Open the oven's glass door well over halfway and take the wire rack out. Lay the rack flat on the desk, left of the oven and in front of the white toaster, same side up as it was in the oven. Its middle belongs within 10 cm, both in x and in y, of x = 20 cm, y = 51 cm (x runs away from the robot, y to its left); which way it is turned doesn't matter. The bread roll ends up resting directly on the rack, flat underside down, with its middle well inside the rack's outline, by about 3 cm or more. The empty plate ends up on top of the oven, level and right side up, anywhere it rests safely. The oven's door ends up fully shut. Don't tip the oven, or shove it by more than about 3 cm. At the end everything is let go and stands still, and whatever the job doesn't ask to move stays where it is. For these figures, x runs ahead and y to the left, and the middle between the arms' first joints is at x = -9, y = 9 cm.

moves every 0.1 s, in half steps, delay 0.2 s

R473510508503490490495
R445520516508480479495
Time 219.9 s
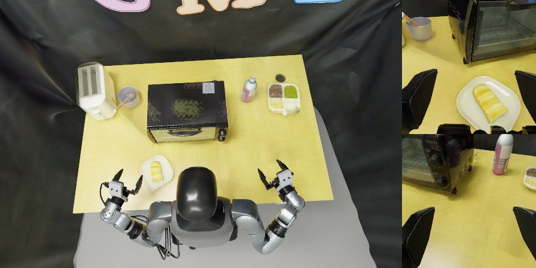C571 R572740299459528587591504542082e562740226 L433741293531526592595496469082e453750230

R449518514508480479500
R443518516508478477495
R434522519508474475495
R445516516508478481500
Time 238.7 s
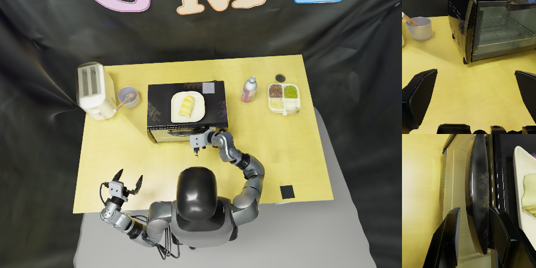C571 R494738333431563537496446584029e556731292 L433741293531526592595495469082e453750230

R504506474498500502500
R506510450500496506500
R505514430501494508500
R506514428503494508500
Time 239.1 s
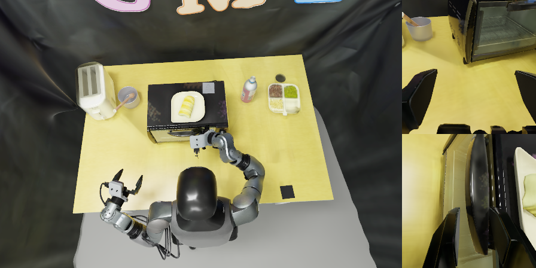C571 R494738331430561537497445584029e557732290 L433741293531526592595495469082e453750230

R505520430508496507500
R505524432512496505500
R503528436518496503500
R503532440524496504500
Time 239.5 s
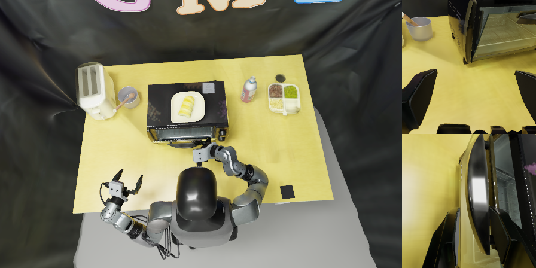C571 R495741318426557536497444582029e561738283 L433741293531526592595495469082e453750230

R500538442528496502500
R498540442532496502500
R496542446534494503500e529510406
R496544446536494503500e525504406
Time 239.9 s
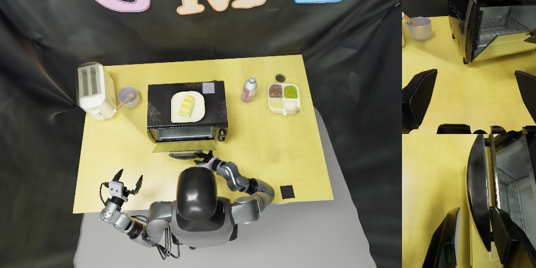C571 R497748309425551543498433575029e567742270 L433741293531526592595495469082e453750230

R496548452536494503500
R496550454536494503500
R493556455530492504500
R493560455526492504500
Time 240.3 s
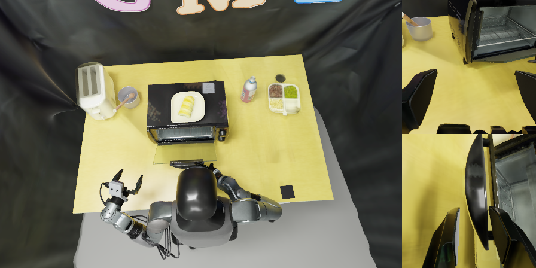C571 R497757301424540552498419559029e572742255 L433741293531526592595495469082e453750230

R495564456516492503500
R497566458508494503500
R496544468
R500538468492496501500
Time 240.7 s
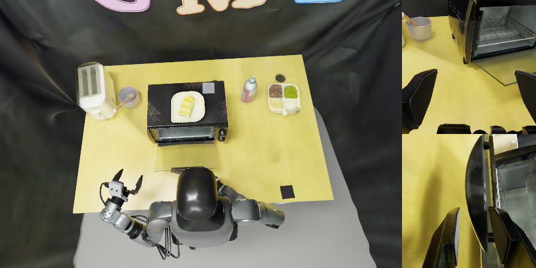C571 R497767295422531555497411546029e573741250 L433741293531526592595495469082e453750230

R502534468486498501500
R503536466482498503500
R511526465484498501500
R513512467486498501500
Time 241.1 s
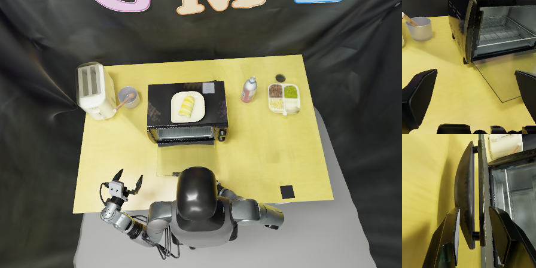C571 R498774293422531554496411546029e573741249 L433741293531526592595495469082e453750230

R514504471490500501500
R510498475490500503500
R512500477492500503500
R510500477492498503500
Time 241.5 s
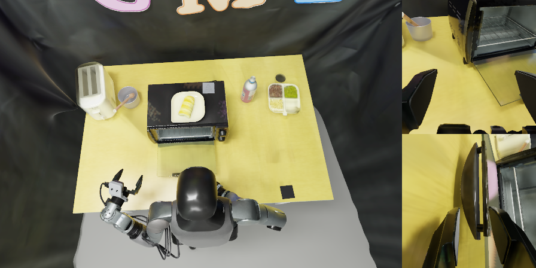C571 R501776290422534552495413550029e574740248 L433741293531526592595495469082e453750230

R510500477492498503500
R508500477492500501500e506490480
R504502478492500501500e503494482
R499502484494500502500
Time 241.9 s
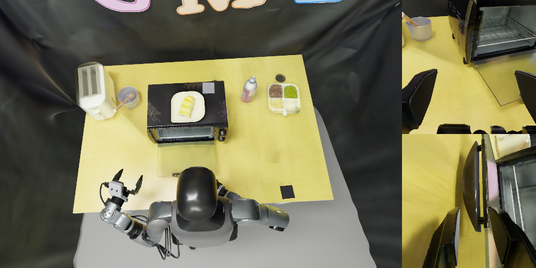C571 R503776289421534552496414551029e576738248 L433741293531526592595495469082e453750230

R497502484494498502500
R497502486494498502500
R497502484494498502500
R497502484
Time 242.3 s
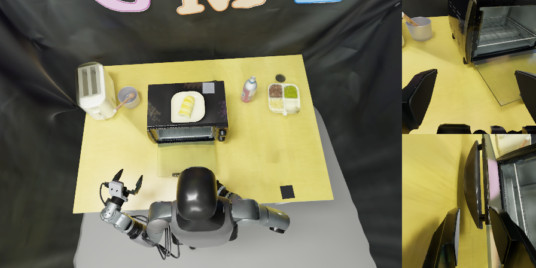C571 R504776288422535552497415552029e576737246 L433741293531526592595495469082e453750230

R497502486
R499502490
R500502494
hold
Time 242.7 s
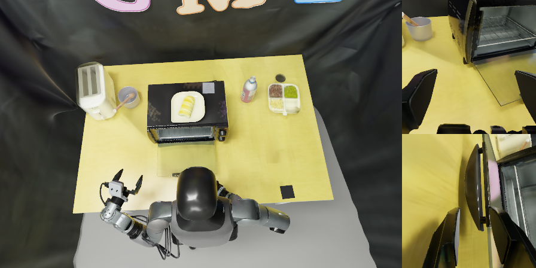C571 R503775287421535551497415553029e576737246 L433741293531526592595495469082e453750230

hold
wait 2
R510498503494504506500 L507506509504506506492
R520496506487508509500 L515510517505512512492
R527494510483510515500 L520514522507516517495
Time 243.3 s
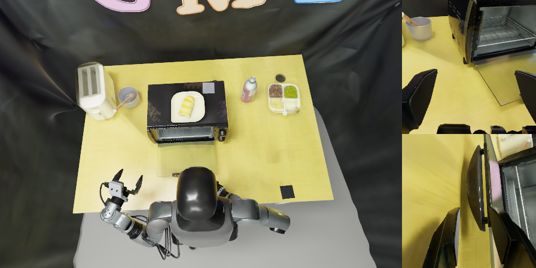C571 R504776286421535550497416554029e576737246 L434741293532525591595496468080e453750230

R521492512487508513500 L517514517505514514500e499492486
R523492512487508513492 L517514519507514515490e497488482
R525494512485510513492 L520512522509516517491
R529494512483512515500 L524510526511518517495
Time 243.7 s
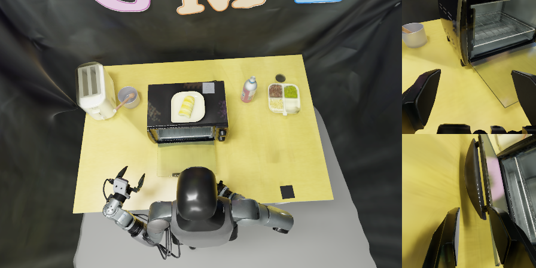C571 R508775287421535550504421561028e579734246 L436744296537526589592505461072e454751230

R523494512485510513500 L518510521507514517500
R525496514485510513494 L517514519505512516491e492496497
R527496514485510513494 L520514522507514517491e490494497
R529496514483512515500 L520516524509516519495
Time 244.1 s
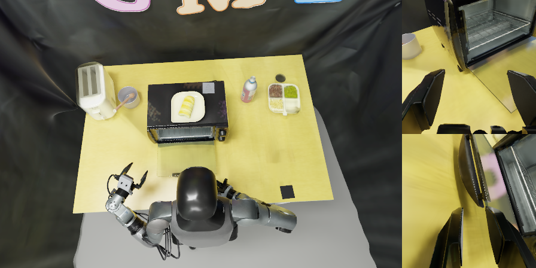C571 R512775288421534551513428568021e581731247 L440745300543524587587515453063e453750230

R525494512487510513500 L518512521507514515500
R525494512487512513495 L517512519507514517490
R525496514487512513495 L519514519507514517490
R527496514485512515500 L520516522507516519495e485496509
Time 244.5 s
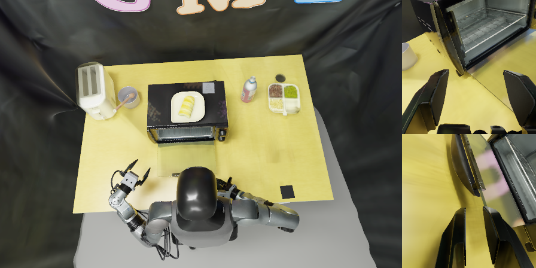C571 R516774289421533552522436574015e582728248 L444748303548525584581525447055e452750231

R525496514487510513500 L519514519505514516500e482494505
R525498512487510511500 L518514521507514517490
R523498512487512513500 L520514522507514515490
R525498514485512513500 L520514524509516517495
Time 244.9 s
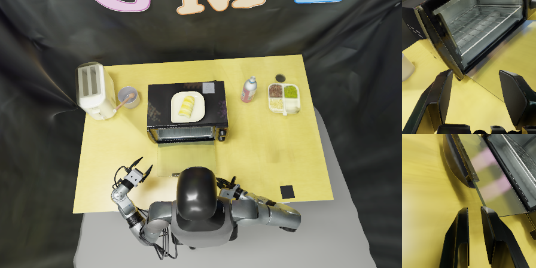C571 R520774290422532553531445578012e583726248 L447750307552527581573535441045e450750232

R525498514487512511500 L518512521507514517500
R523500512487510511500 L520512522507514517491
R523500512487512513500 L520514522507516517491e483496517
R523500512487512513500 L522514524507516519500e483496519
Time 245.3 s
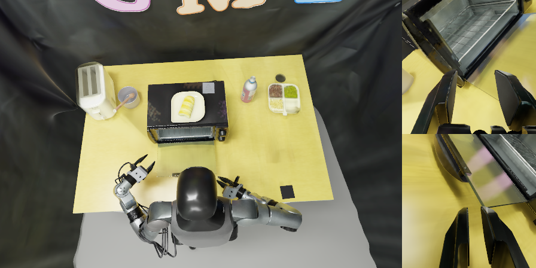C571 R523774291422531555539455580012e583725248 L450752311557528578564544437036e449751236

R523500510487512513500 L520512524507516517500
R523502508487510511495 L522510526507514515500
R523502508487510511495 L520512526507514517500
R521502508487510511500 L520514526507514517500
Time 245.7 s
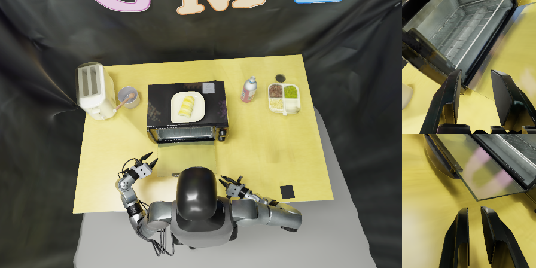C571 R526774292423529557547465581010e583725248 L454755315561531573553552433030e446751240

R521502508487512511500 L520512524509514517500
R517502507491508507500 L515508517505510510500
R517502507491508507500 L515506517505510510500
R517502507489508509500 L516508521507510513500
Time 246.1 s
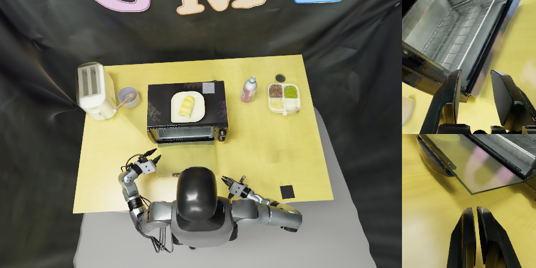C571 R528774292424528559554475581004e583725248 L457757319563534569543559432030e445751244

R521502510487510511500 L520508526509512515500
R521502510487510511500 L520510528507514517500
R519502508491510507500e499502490 L516506521505512512500
R517502507491508507496e499502490 L515508519505510512494
